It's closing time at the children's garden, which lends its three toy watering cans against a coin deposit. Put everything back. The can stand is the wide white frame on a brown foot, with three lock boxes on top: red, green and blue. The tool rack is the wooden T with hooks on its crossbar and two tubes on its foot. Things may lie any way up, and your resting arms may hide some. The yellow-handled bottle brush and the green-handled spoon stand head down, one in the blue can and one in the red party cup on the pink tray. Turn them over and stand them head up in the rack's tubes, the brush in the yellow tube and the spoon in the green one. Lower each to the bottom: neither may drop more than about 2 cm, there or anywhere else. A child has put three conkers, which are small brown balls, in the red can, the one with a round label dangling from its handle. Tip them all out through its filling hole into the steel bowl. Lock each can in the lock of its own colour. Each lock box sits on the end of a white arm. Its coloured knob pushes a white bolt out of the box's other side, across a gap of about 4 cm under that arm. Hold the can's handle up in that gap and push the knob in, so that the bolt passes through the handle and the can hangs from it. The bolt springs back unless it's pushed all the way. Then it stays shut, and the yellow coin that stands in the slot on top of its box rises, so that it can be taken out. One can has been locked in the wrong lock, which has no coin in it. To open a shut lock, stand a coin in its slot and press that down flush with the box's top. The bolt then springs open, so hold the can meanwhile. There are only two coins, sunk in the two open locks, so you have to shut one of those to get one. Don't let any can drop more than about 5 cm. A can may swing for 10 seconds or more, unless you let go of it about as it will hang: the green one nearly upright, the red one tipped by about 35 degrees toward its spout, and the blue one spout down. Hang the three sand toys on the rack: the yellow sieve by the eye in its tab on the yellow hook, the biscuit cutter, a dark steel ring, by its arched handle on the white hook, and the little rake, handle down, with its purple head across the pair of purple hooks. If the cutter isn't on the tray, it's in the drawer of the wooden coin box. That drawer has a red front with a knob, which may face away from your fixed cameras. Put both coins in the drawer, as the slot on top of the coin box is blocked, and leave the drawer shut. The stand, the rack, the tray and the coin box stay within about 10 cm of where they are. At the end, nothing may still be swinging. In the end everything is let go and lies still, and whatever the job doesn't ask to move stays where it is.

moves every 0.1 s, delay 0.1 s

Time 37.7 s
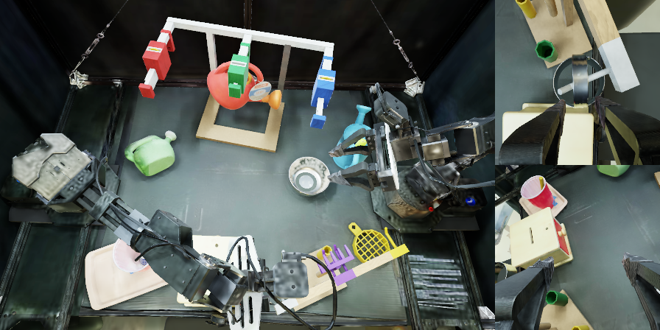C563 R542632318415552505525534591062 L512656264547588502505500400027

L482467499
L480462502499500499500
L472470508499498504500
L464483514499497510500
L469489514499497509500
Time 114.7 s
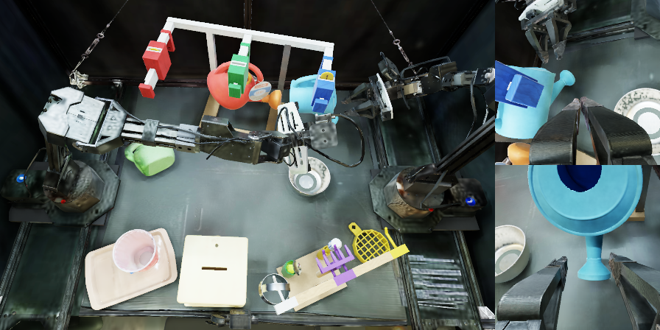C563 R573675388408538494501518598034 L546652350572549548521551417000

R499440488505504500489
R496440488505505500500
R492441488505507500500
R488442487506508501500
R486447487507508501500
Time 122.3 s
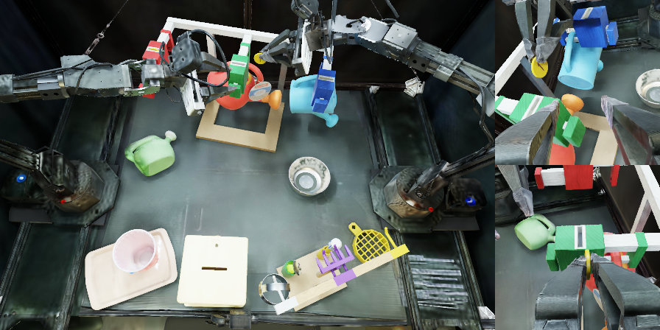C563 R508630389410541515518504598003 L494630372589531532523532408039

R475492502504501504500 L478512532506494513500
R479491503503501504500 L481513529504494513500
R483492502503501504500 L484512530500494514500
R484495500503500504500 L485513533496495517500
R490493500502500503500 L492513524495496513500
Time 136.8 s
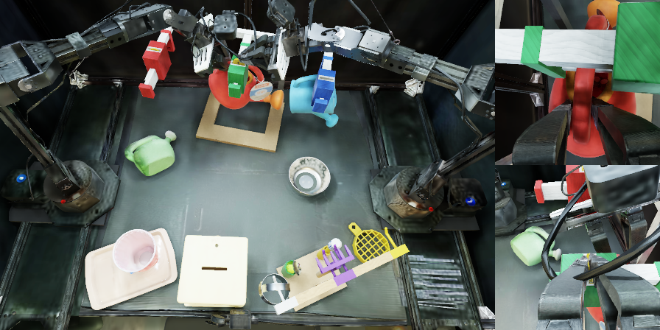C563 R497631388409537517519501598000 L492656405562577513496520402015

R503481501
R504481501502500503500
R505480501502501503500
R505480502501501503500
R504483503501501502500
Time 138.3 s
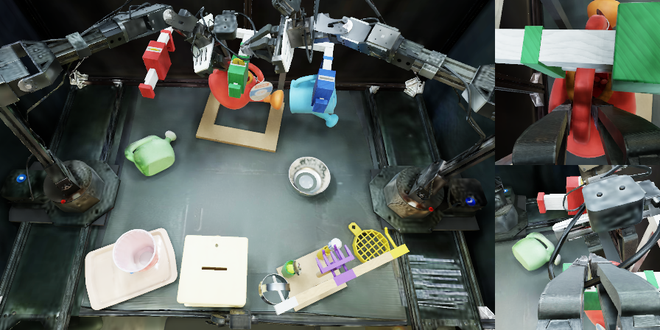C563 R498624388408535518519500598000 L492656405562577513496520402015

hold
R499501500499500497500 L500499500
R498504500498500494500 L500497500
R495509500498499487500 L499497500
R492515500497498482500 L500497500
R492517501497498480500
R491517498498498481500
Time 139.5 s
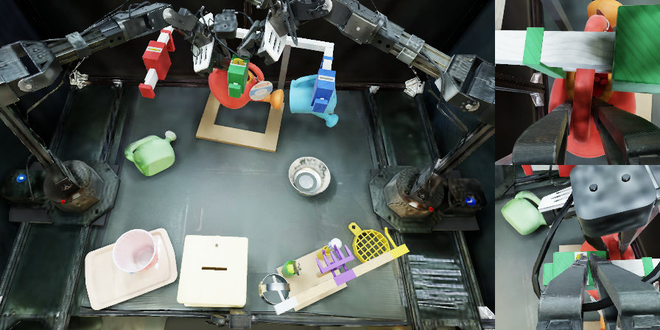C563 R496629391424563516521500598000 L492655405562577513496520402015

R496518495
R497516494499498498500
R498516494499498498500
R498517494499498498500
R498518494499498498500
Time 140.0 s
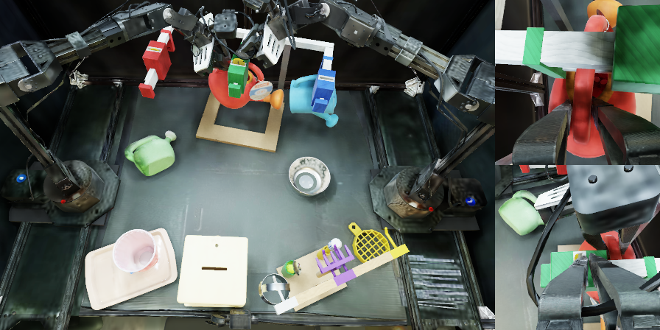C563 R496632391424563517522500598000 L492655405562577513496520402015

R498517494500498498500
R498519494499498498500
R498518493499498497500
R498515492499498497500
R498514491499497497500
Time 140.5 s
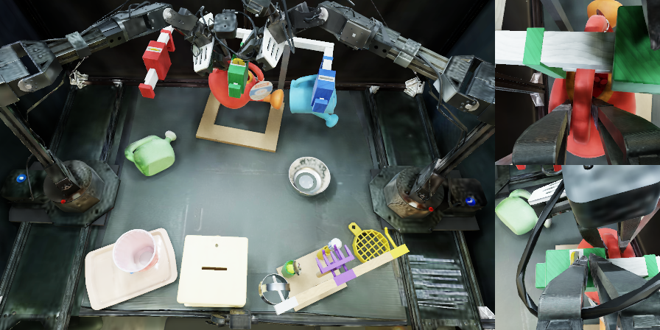C563 R496634392424563517522500598000 L492655405562577513496520402015

R498513491499497498500
R498513491499497498500
R497512491499497498500
R498512491499498497500
R498509491498498498500
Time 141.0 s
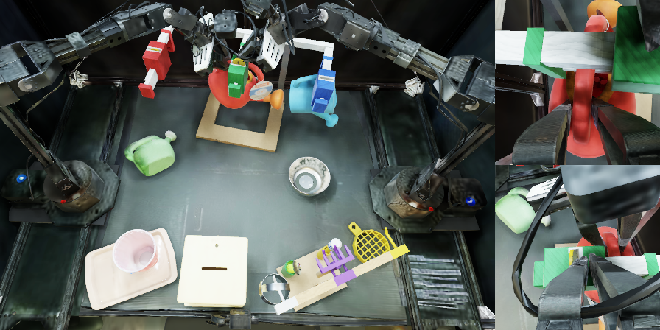C563 R496635392424563517522499598000 L492655405562577513496520402015

R497509491499498498500
R496506492
R496505491
R496505491
R496505492
R497505492
R496505492
R496505492
R496504492
R496505492
R496505492
R497505493
R496505492
R497503496
R498500500
R498496501
R498492501
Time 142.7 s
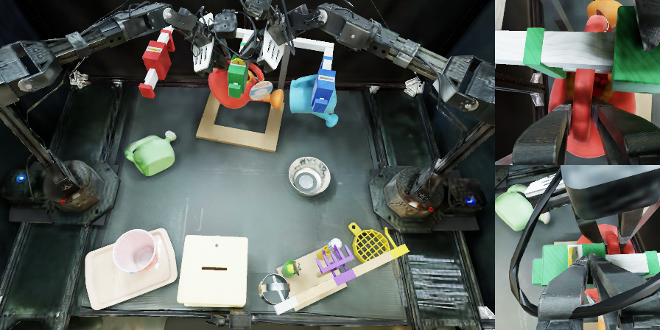C563 R497636392425564517521499598000 L492655405562577513496520402015

R498487500
R499481500
R498478498
R497478497
R497483496
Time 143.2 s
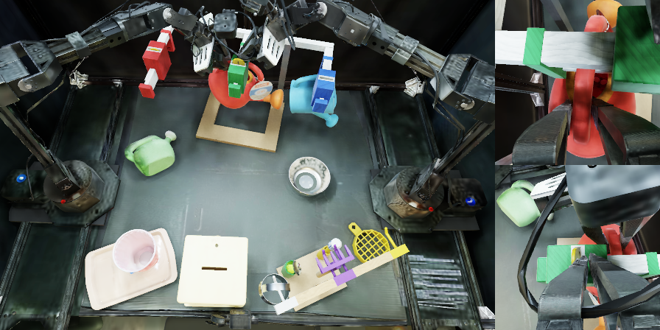C563 R497634392427567514519500598000 L492655405562577513496520402015

R497486494
R497487494
R497487495501500503500
R497487495500499503500
R497486495500500503500
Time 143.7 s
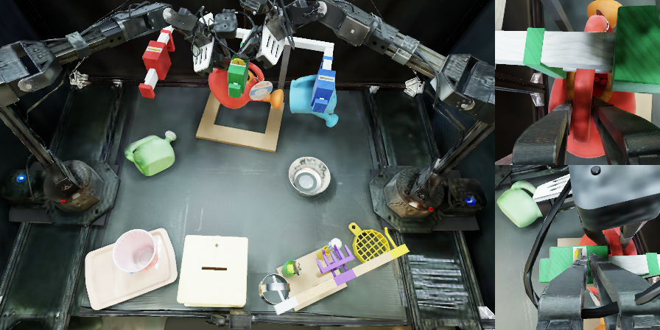C563 R497633391427567515520500598000 L492655405562577513496520402015

R497487495500500503500
R496487495501499503500
R497488495501499503500
R498490495
R498492496
R500496499
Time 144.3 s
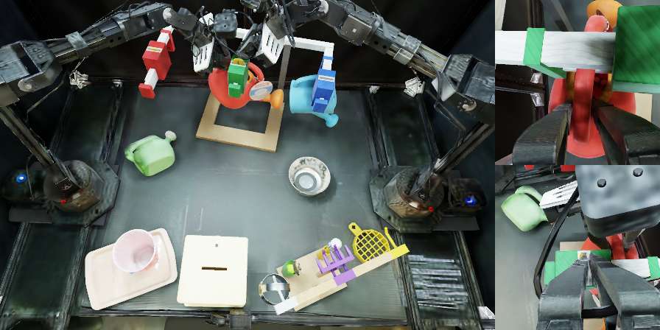C563 R495630388425565514519501598000 L492655405562577513496520402015

R505500512
R508500518501504500500
R507501515501503500500
R505500510
R502500505
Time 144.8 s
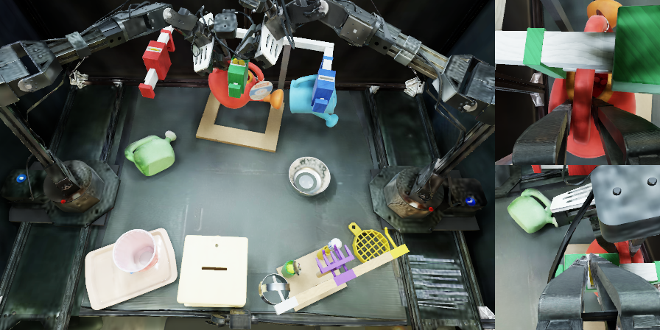C563 R495630388425565514519501598000 L492655405562577513496520402015

hold
hold
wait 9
R500504499
R500507499
R500509499
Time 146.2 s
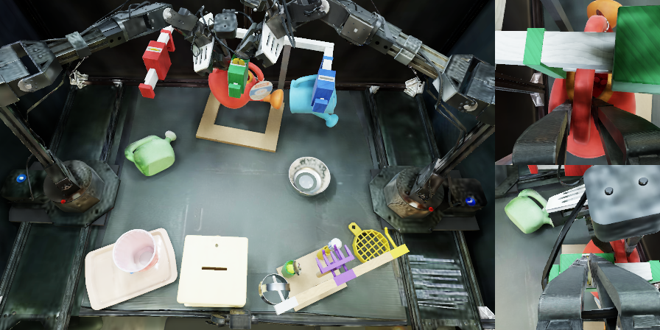C563 R495630389425564515519500598000 L492655405562577513496520402015

R500509499
R501509500
R501509499
R501511499
R501514499
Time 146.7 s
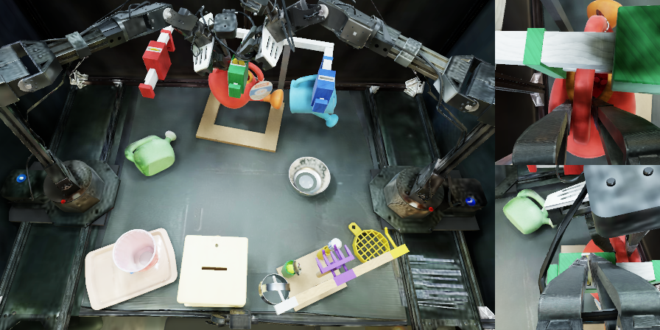C563 R495631389424563515519500598000 L492655405562577513496520402015

R501516499
R501518499498500497500
R501520499498500497500
R501522499498500496500
R501520499498500496500
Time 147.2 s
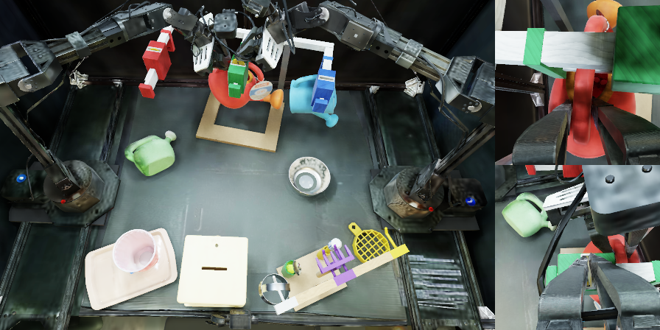C563 R495632390423561516520499598000 L492655405562577513496520402015

R501519498498499496500
R500518498498499496500
R500515498498499497500
R500516498498500497500
R500516497498500496500
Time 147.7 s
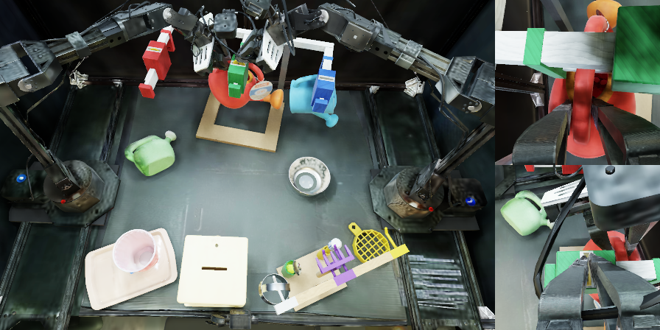C563 R495633390423562516520499598000 L492655405562577513496520402015

R500513498499499497500
R499507498
R500504498
R500504499
R500502499
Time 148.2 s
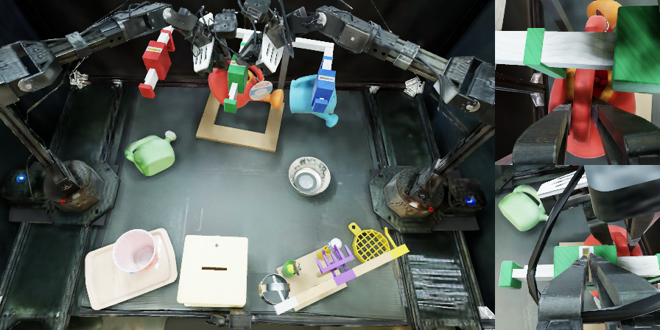C563 R496636390424564516520500598000 L492655405562577513496520402015

R499502499
R499502498
R499502499
R499502498
R500503498
R499502498
R500503498
R499502499
R499502498
R500503499
R500502499
R499502498
R500502499
R499502498
R500502499
R500503498
R501495498
R503487498
R508478497
R512470497
R514467504500500505500 L497508501
R514464512500499511500 L493516502
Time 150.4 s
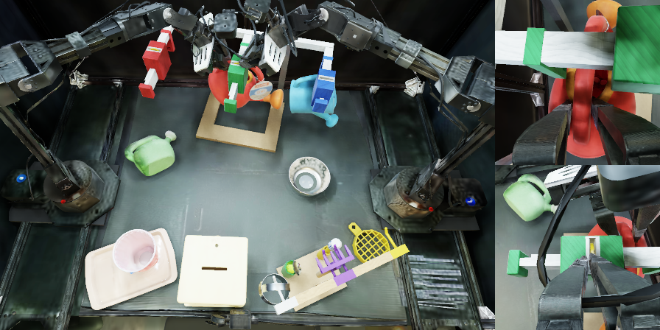C563 R498635388427568512518502598000 L492655405562577513496520402015

R515467522500499518500 L490523502
R517476528498499522500 L488524503
R517480527497500524500 L488523503
R518481525497502525500 L488524504
R519476521499504526500 L490518490500499498490
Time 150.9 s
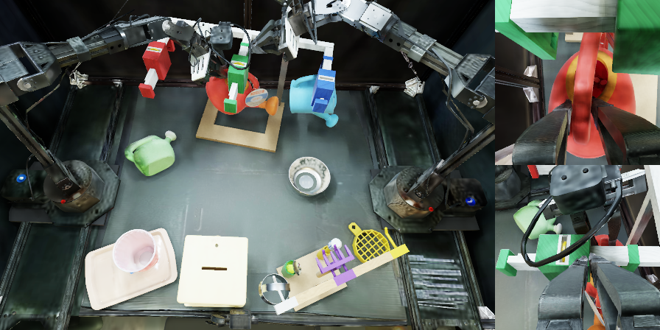C563 R504631396413549506512508599000 L489664406562577513495520402015

R519475518501505525500 L492512476501498496490
R518474514504506522540 L496507464502498494490
R517476510505507518540 L502506456502498493490
R515477508506507516537 L504506454501498493490
R511480505504506511519 L502505470500499495490
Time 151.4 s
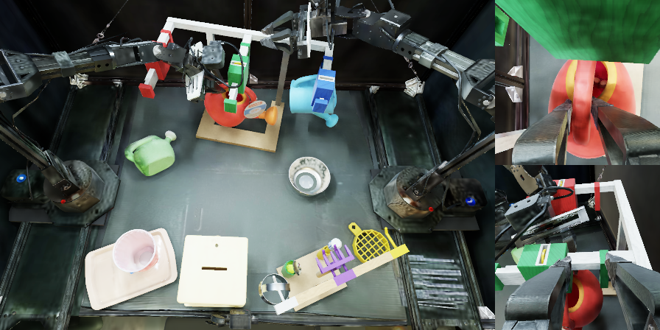C563 R510628402404524511514509599030 L487667396567572517499523403015

R512480503506507510507 L502507471499498495490
R515479501509507509500 L501508468498496493490
R517478499510508510500 L504508459498496491490
R513481500507506508500 L503508468498498494490
R516479495507507506500 L502507470497497494490
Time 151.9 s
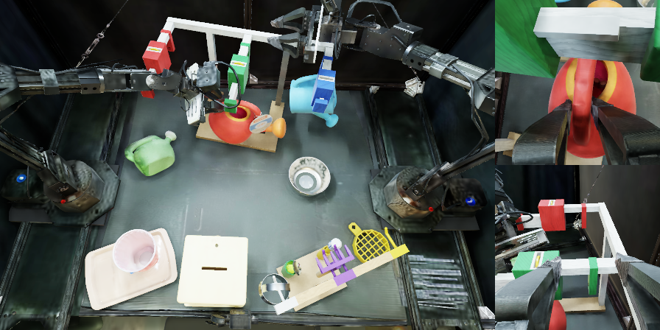C563 R515624403403509522522500598048 L490668379575563519506522403015

R521476488509508504500 L501507468495494492490
R524473484511509503500 L503507459495494490490
R515479487507506503500 L502507470497497494490
R516477485503505502500 L501506474497497494490
R522475483500505501500 L499505474496495492490
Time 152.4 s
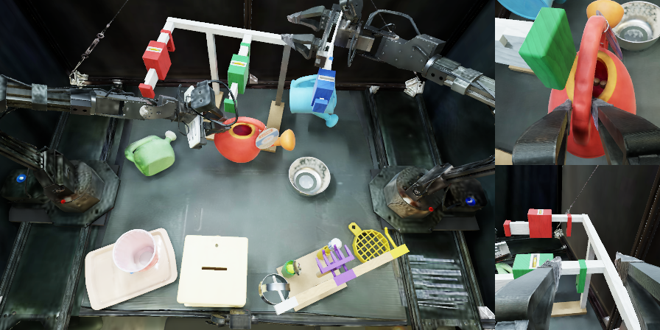C563 R524618399406503533533490594048 L492668366582553521516514402015

R528469480500506501500 L501504466496494490490
R527469480496506501500 L502500461495493488490
R527470482493507501500 L501497462494492486490
R517479487495504500500 L500499474496494490490
R512480487495503500500 L501494477497495489490
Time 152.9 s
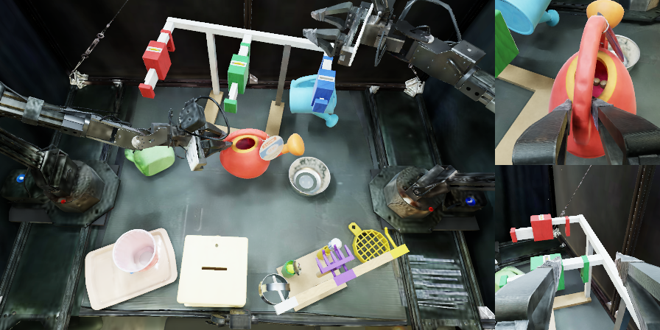C563 R535608391409506541541498591048 L493665351589538525527501404015

R511479485492503500500 L502489477496493486490
R509476482492503501500 L505482475496492483490
R507476481493503500500 L506480474497492483490
R504480481493503499500 L507479479498491484490
R503482481494503499500 L509475481497490483490
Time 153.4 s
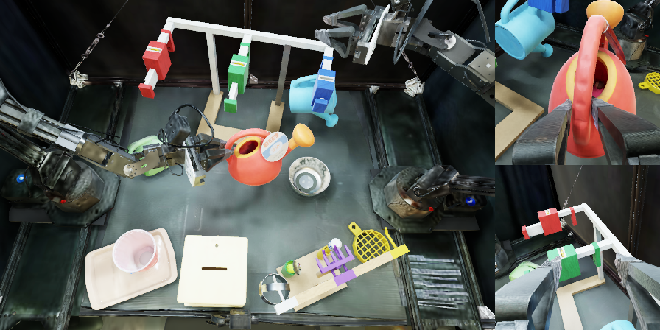C563 R539605385411515543545513588048 L494656341592519533536486408015

R501484481495503499500 L510474483497490482490
R500485482496503499500 L509475485497490483490
R499484483497504500500 L507476487497489484490
R499484483497504500500 L506476488496488484490
R497484484498505501500 L505479489495488484490
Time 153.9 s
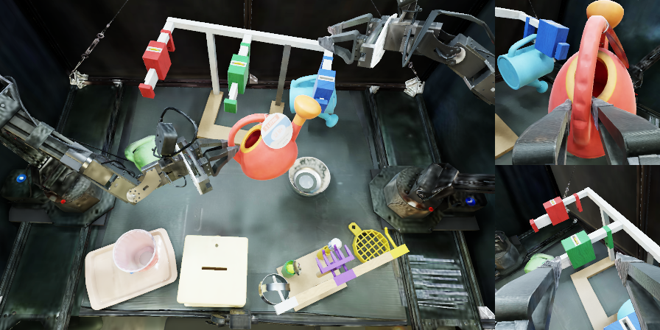C563 R539604377414524546551524582048 L497642335588497548545467417015

R497485486499505502500 L505481490495488485490
R496484486501506503500 L504483494494487486490
R497483487501506504500 L504484496494487486490
R496484488502506505500 L507484502493488487490
R496483490502506507500 L509482508491488487490
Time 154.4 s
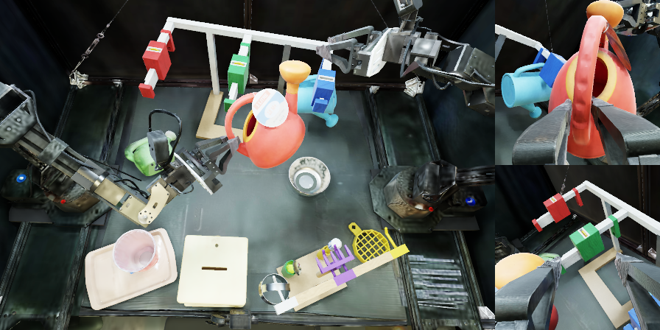C563 R538604370419528551558532575048 L498631333573483567549445433015

R497486493502505507500 L513482515491490489490
R496490494502504505500 L515483521491492491490
R497493497502503503500 L514488519494494493490
R497495497 L514491516495496495490
R496497499 L514495512497498497490
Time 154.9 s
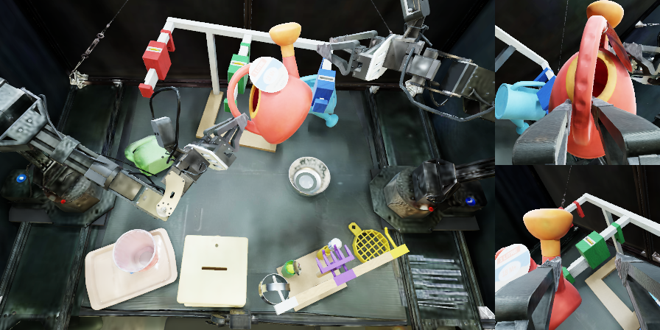C563 R538600366421522558561537570048 L501621341558484580545425452015

R496498499501500501500 L513495511497498498490
R496497499 L511497510498498499490
R497497499 L510500506
R496496498501500502500 L510501504500500500490
R496497498 L510502504
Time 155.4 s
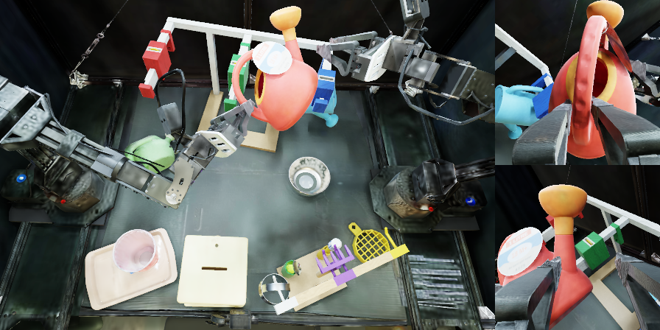C563 R538600366422521559562537569048 L504617345555487583543419459015

R496498497500500502500 L510501505500499500490
R498499498 L509501505
L509501504500499500490
L509501504500499500490
L508503502
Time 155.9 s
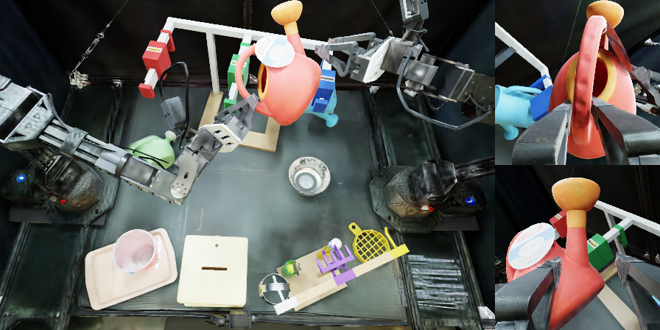C563 R537600365421519559561538569048 L506616347553489584542417463015

L507504501
L506505500503501502490
L506504500503501502490
L505504500503500502490
L504504501503500502490
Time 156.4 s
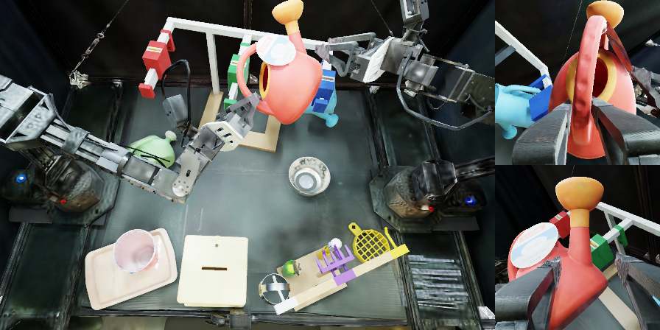C563 R537600365421519559561538569048 L506616348553490584541416464015

L504503499
L503501499
L502501499
hold
hold
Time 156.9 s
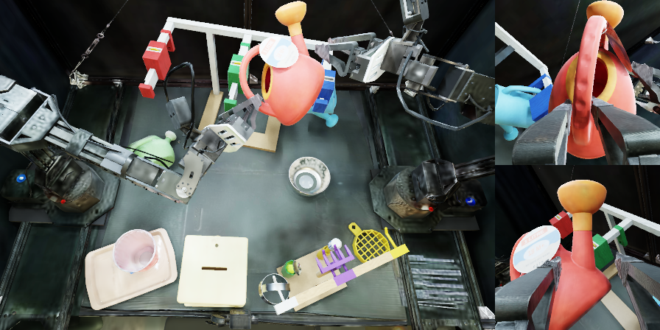C563 R537600365421519559561538569048 L507617348553489584542418462015

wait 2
R491501506500501500500
R483503511
R486501510
R489497513
R488494513501502502500
